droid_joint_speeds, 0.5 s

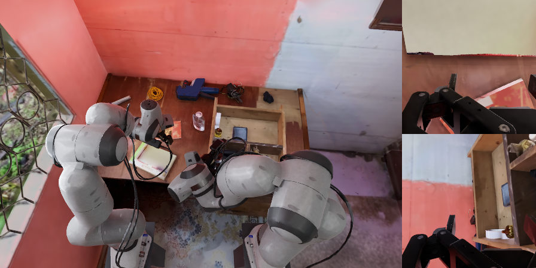R joints 53 -3 9 -151 -71 101 52, 368 -112 220, 74 -59 -32, -33 10 -94, 88. L joints 6 17 -16 -138 10 154 8, 485 210 38, -1 0 -100, 42 91 -1, 88. Camera -134 -18 1224, 49 1 -87, 1 -100 0

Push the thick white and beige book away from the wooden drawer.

[0.87, 0.74, 0.01, 0.12, -0.83, -0.32, 0.72, 0.00, 0.00, 0.00, 0.00, 0.00, 0.00, 0.00, 0.00, 0.00]
